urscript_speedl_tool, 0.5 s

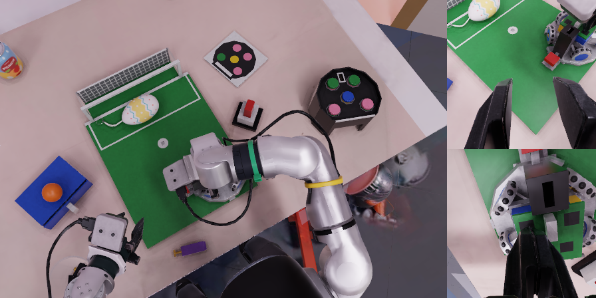R -25 829 218, 2 100 1, -34 -1 94, 0. L -175 750 111, 22 58 78, 97 -1 -26, 34. Camera 915, 0 95 32, 100 0 0

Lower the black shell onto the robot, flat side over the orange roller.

speedl(in_tool([-0.064, 0.023, -0.079, -0.04, -0.12, -0.17]), a=5) # right
rq_move(255) # right
speedl(in_tool([0.000, 0.000, 0.000, 0.00, 0.00, 0.00]), a=5) # left
rq_move(156) # left
